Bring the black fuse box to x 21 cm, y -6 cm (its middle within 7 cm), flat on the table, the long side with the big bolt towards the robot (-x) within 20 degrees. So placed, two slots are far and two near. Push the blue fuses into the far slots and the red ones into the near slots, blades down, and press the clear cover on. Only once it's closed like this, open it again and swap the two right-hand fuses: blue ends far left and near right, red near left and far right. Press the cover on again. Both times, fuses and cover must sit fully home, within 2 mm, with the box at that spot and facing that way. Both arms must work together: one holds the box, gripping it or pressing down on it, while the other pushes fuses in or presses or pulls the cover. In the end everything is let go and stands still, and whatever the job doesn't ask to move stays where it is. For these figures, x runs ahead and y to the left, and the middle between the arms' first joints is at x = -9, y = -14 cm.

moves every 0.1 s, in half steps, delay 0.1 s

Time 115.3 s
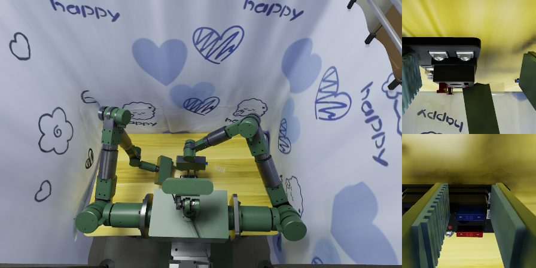C560 R488808359499599483600500498028e551680367 L475810359580560498502500600066e408685380

R500488500
R503490500
R503490500
R500490500
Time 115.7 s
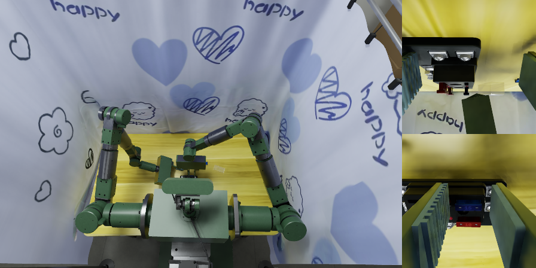C560 R488805359499599483600500497028e552678367 L475810359580560498502500600066e408685380

R500492500
R502494499
R502494499
R501494502
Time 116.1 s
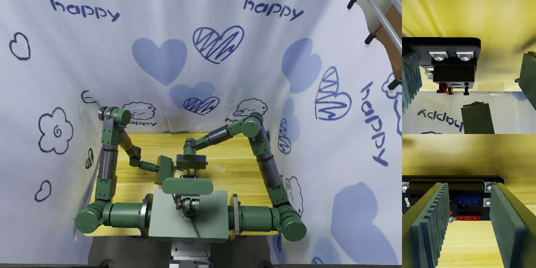C560 R488804359499599483600500497028e552677367 L475810359580560498502500600066e408685380

R501494502500500500522
R500494500500500500522
R500496500500498500507
R500496500
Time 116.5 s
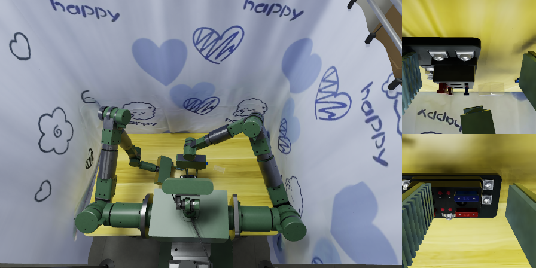C560 R489802359500599483600500498050e553676366 L475810359580560498502500600066e408685380

R502496499e494488489
R502494499e494488489
R501494502
R501496502
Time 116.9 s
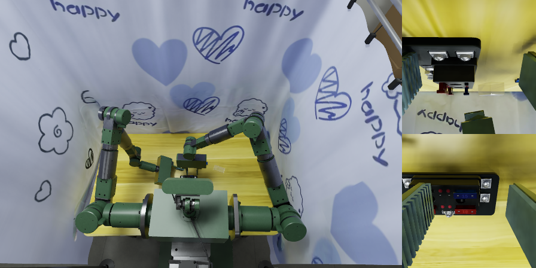C560 R489801359499599483600500498050e553675365 L475810359580560498502500600066e408685380

R501496502
R500496500
R500496500
R500496500501526494500
R500498500501552492500
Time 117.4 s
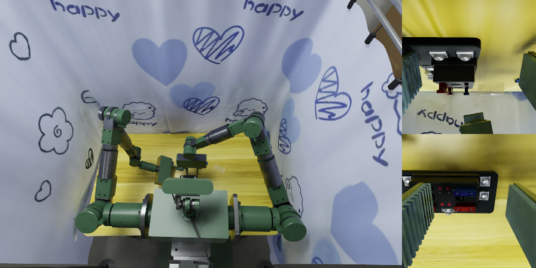C560 R489800359500599483600499493050e552674364 L475810359580560498502500600066e408685380

R500500500500564490500
R503500500500572487500
R501500502500572487500
R498500501500572487500
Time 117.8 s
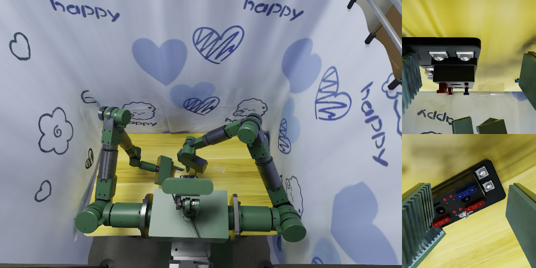C560 R489800359499599483583491445050e547669358 L475810359580560498502500600066e408685380

R500500500500566487500
R501500502500556490500e494496492
R501500502501530494500e508502507
hold
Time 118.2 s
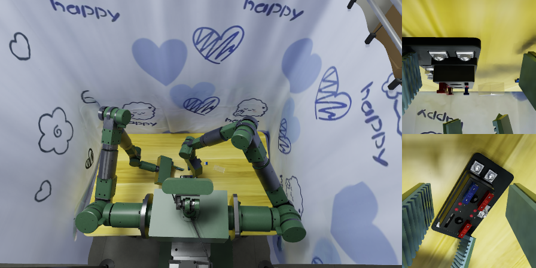C560 R489800360500599483548485414050e543667353 L475810359580560498502500600066e408685380

hold
hold
hold
R505502506501502502500e505500504
R516506521504512499500e513500507
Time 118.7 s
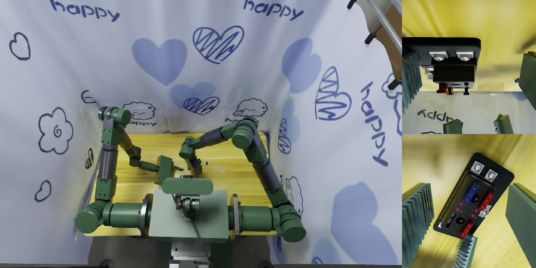C560 R489800360500599484548486413050e544667355 L475810359580560498502500600066e408685380

R529510538509524496500e520502513
R539514551512532496500e529502518
R546516558512536496500e533502520
R551516557512538496500e536504520
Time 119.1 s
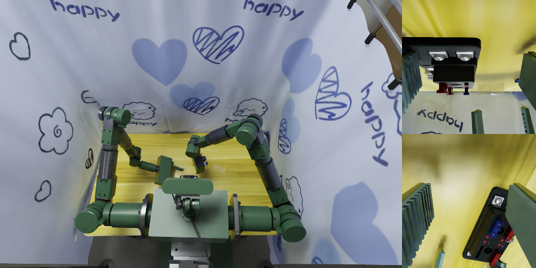C560 R496803369500600491529491405050e548667357 L475810359580560498502500600066e408685380

R550516550512538499500e536504520
R544516542510532500500e533504517
R534512532507524500500e525504513
R521508517503514500500e513502507
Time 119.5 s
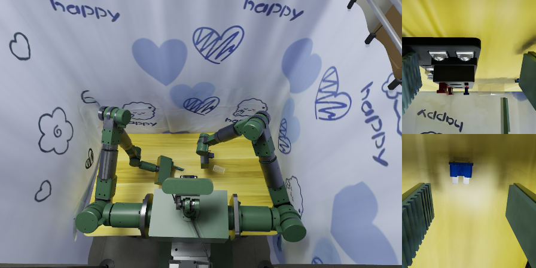C560 R507806380500600499500499400050e555668361 L475810359580560498502500600066e408685380

R506504505e504500502
hold
hold
hold
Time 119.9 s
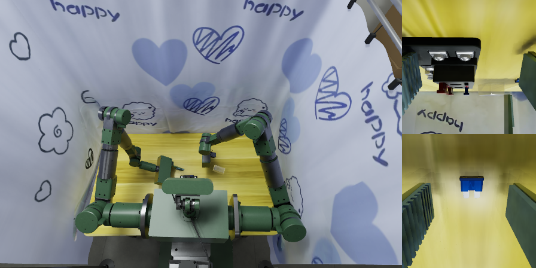C560 R508807381500600499498499400050e556668362 L475810359580560498502500600066e408685380

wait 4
R503508498500500500480
R506516498500500500480
R506522498500498500494
R504526499e509524521
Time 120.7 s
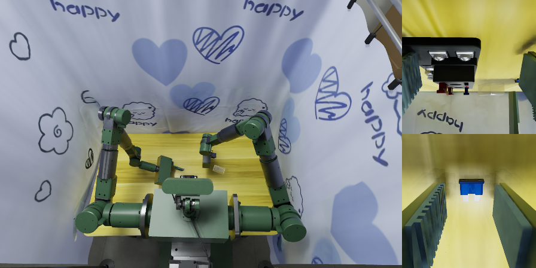C560 R509809381500600499498499400032e557669363 L475810359580560498502500600066e408685380

R502516499e518522524
R502510499
R500512500
R500510500
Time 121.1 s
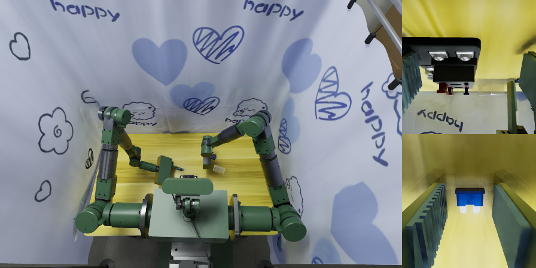C560 R509813380500600499499499400031e558673366 L475810359580560498502500600066e408685380

R500504500e519516518
R500502500500500500478e521514517
R500502500500500500478
R500500500500500500492
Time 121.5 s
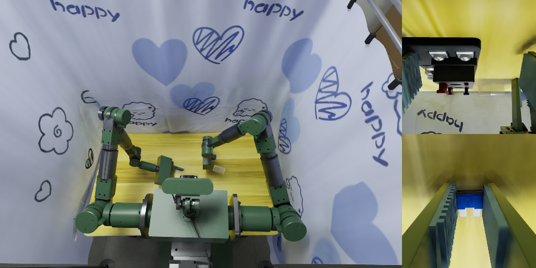C560 R509814381500600500499500400018e560675368 L475810359580560498502500600066e408685380

R500500500500500500492
R500500500500500500492
R500496500500504500490
R500492500500508500490
R498490504500514500490
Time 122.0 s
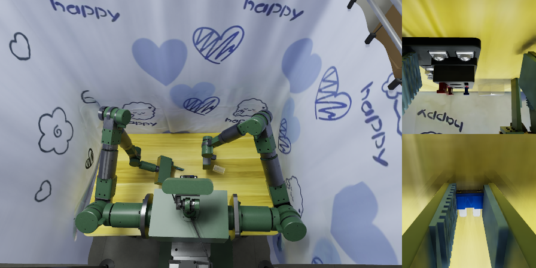C560 R509813380500600499496499400018e560675368 L475810359580560498502500600066e408685380

R495488506500522500490e512502506
R488488514500528500490e512508509
R483492521500530500490
R488496511500520500490
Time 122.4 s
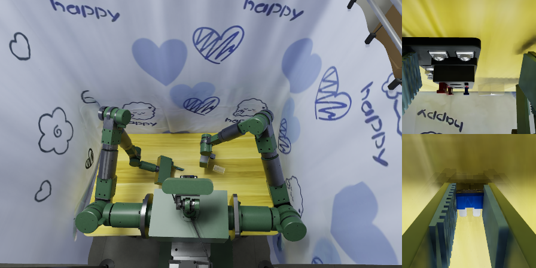C560 R506810384499600499475499403018e560675368 L475810359580560498502500600066e408685380

R488500511500518500490
R485500519500524500490e500516510
R485500517500522500490e505518514
R484502515500522500490
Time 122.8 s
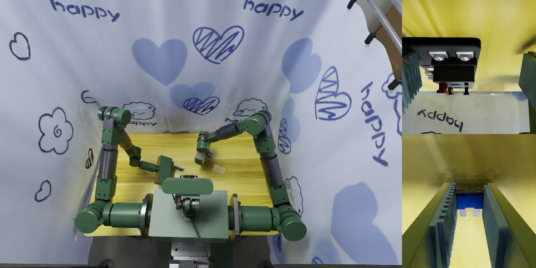C560 R504811386500600499462499407018e559676369 L475810359580560498502500600066e408685380

R482500519500526500490
R485500517500522500490
R485500517500522500490e501518512
R482500519500526500490e503522513
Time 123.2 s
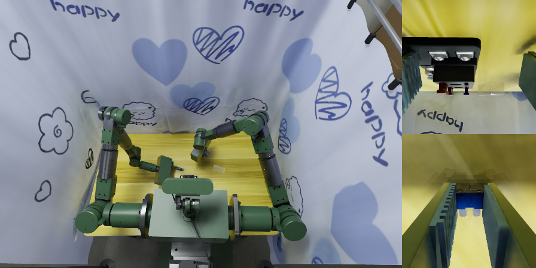C560 R500810390500600499444500417018e557679369 L475810359580560498502500600066e408685380

R485502517500522500490
R485500517500522500490
R483500518500526500490
R485500517500524500490e501520512
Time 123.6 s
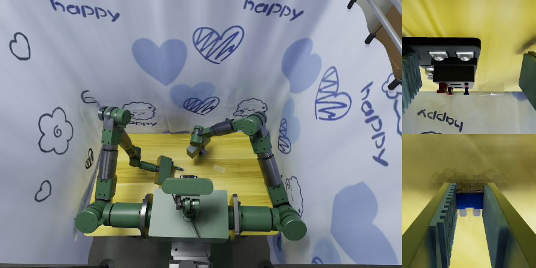C560 R497810394499600500431499428018e556682371 L475810359580560498502500600066e408685380

R485500517500522500490e507524515
R483502518500526500490
R485500517500522500490
R485502517500522500490
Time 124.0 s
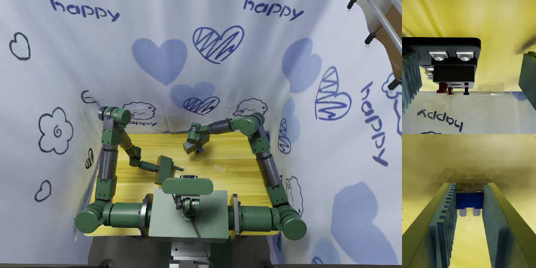C560 R494810398499600500418499443018e555686373 L475810359580560498502500600066e408685380

R483502521500526500490e497526510
R488502514500518500490e507526515
R490508507500512500490
R492510509500512500490
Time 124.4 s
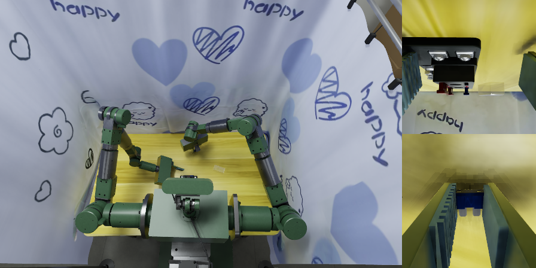C560 R491811402499600500410499456018e554690374 L475810359580560498502500600066e408685380

R495510506500508500490
R498512501
R499508498e511518512
R500504500e514516512
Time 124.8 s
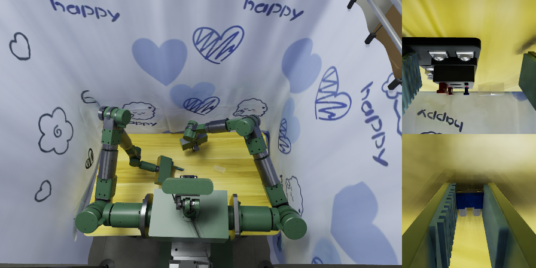C560 R490813402500600500409500459018e553692374 L475810359580560498502500600066e408685380

R500502500498500501515
R500500500500500500515
R500500500500500500505
hold
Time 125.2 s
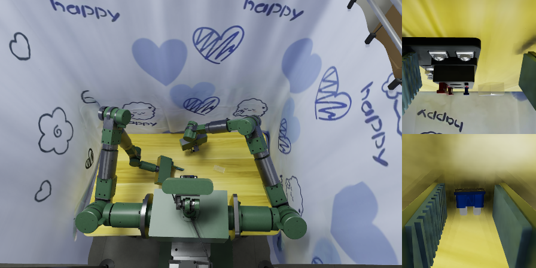C560 R490813402500600499409499460032e554693375 L475810359580560498502500600066e408685380

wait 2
R500494500
R500488500
R500488500
R500488500
R500492500500468500500
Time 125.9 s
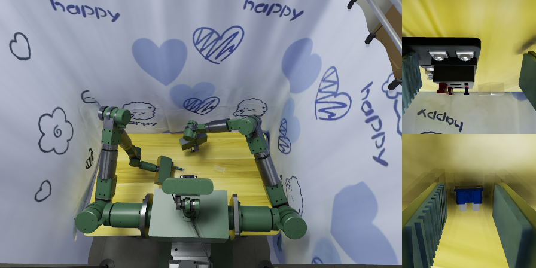C560 R490811402499600499409499460032e555693376 L475810359580560498502500600066e408685380

R500498500500436500500
R500500500500422500500
R500500500500410500500
R499500498500408500500
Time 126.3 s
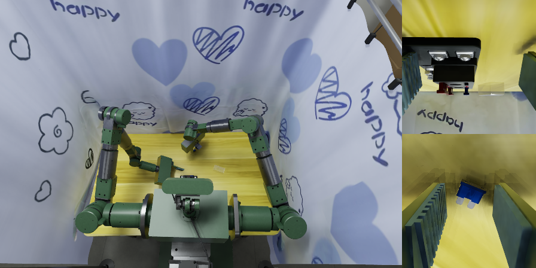C560 R490810402500600500441500419032e558695377 L475810359580560498502500600066e408685380

R500502500500408500500e501502502
R502502499500408500500e496494498
R500498500500410500500
R500500500500408500500
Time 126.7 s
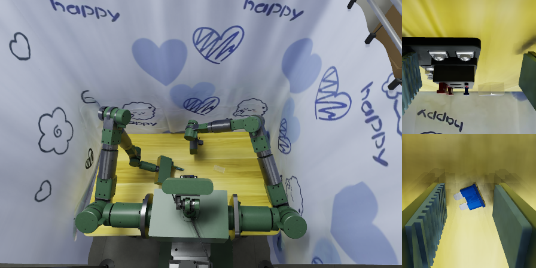C560 R490811402500600500511500401032e560697378 L475810359580560498502500600066e408685380

R500502500500408500500e497498500
R499500498500410500500e490488493
R501498502500410500500
R500500500499408498500
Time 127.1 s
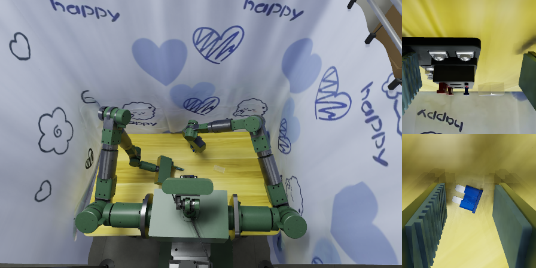C560 R489810401500600500581500441032e560698379 L475810359580560498502500600066e408685380

R500502500499408498500e495496496
R499500498500408500500e491484492
R500498500500408500500
R500500500500420500500
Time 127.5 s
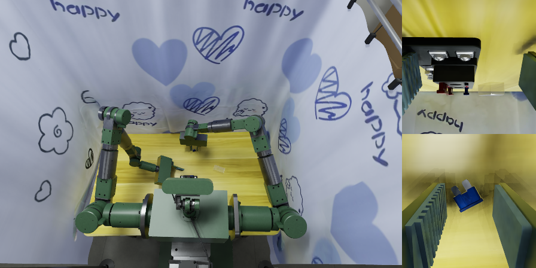C560 R490810401500600500600500502032e560698379 L475810359580560498502500600066e408685380

R500502500498430501500e494488495
R500500500504462502506e486466485
R500498503510496503506
R500496503516500508500
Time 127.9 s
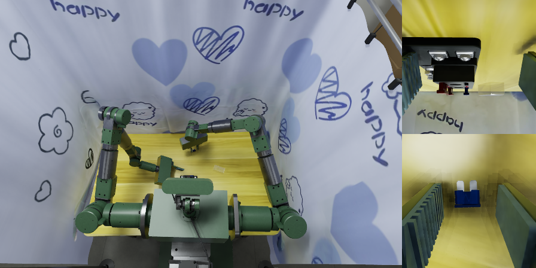C560 R490811401498600503592500540038e560694377 L475810359580560498502500600066e408685380

R500494503524500512500
R500492503530498513500e486430465
R500490503534498515500e474428457
R501490502534498515500
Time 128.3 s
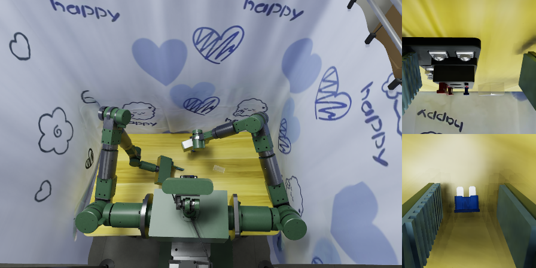C560 R490809402488596525592501539038e558684372 L475810359580560498502500600066e408685380

R501490502535498513500
R500490500535496513500
R500492497534494512500e537538535
R500494497533498513500e551566557
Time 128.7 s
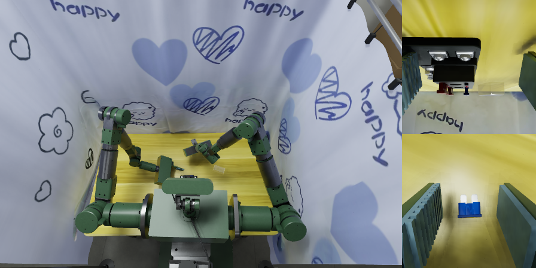C560 R490807402479584549591499541038e555679368 L475810359580560498502500600066e408685380

R499496496532500516500
R500498497534498515500
R499500496534498515500
R501500494534500515500e488574524
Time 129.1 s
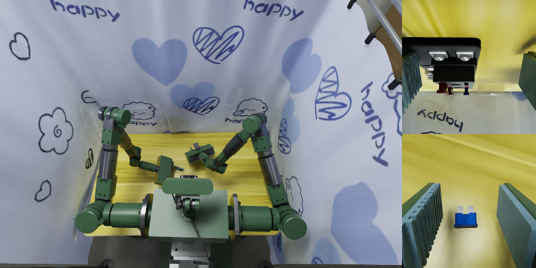C560 R490806403470565569592501540038e558693376 L475810359580560498502500600066e408685380

R501500494531498514500e482578519
R499504496528498514500
R499504496530500513500
R499506496519500508500
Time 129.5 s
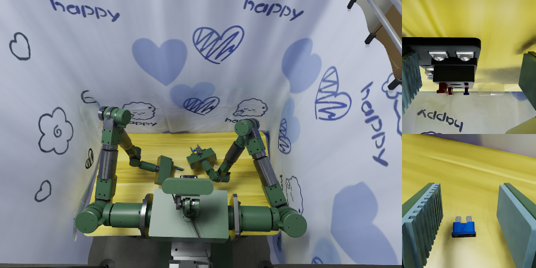C560 R491806403464546581592501540038e554706379 L475810359580560498502500600066e408685380

R499508496507500502500
R499506498504500502500e480506493
R500506500505500504500e478504491
hold
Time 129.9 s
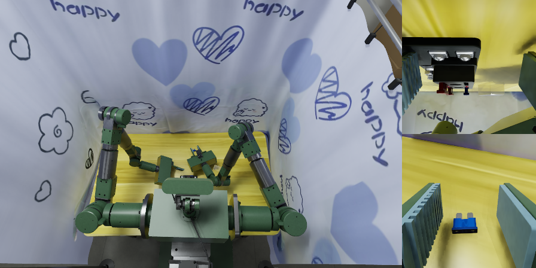C560 R491807402463539584592501540038e550712379 L475810359580560498502500600066e408685380

R499504498
R498504501
R498504501
hold
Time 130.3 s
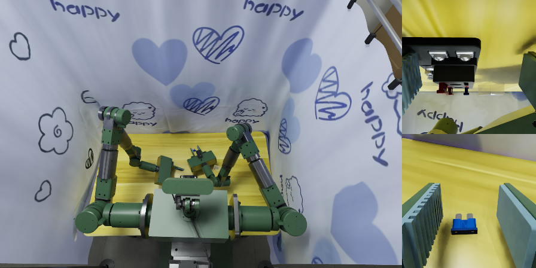C560 R490808402463538585592501540038e548712378 L475810359580560498502500600066e408685380

Re492498496
Re492498496
hold
hold
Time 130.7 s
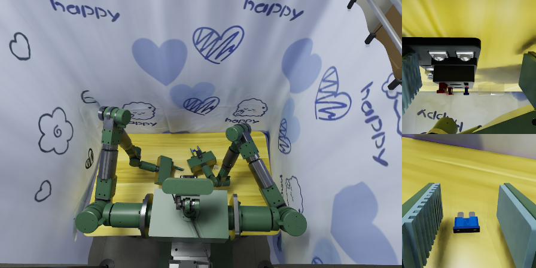C560 R490808402463538585592501540038e547713378 L475810359580560498502500600066e408685380

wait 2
R499506498502496499489
R498512497503494500489
R498512497
R498512497500498500500
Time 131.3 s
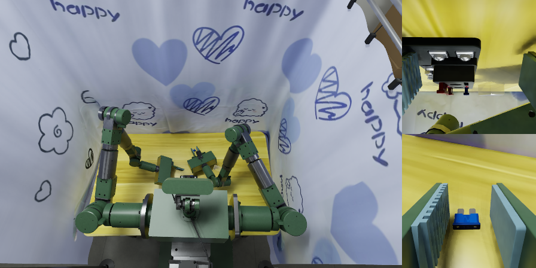C560 R490810402461537584591500542028e547713378 L475810359580560498502500600066e408685380

R499508498
R500506500
R500504500498500501481e492494496
R500502500498500501481e492492496
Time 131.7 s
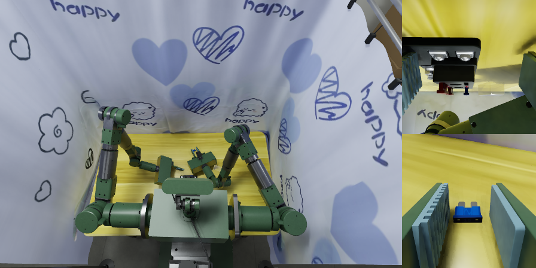C560 R490811402460537584590501543018e546715377 L475810359580560498502500600066e408685380

R500500500500498500492
R500500500500498500492
R500500500500500500492
R499494498
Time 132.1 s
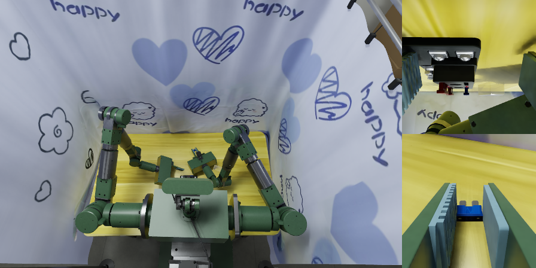C560 R490811402459537584590501544018e546713377 L475810359580560498502500600066e408685380

R500488500
R500480500496500498490
R500474500495500496490
R500470503495500496490
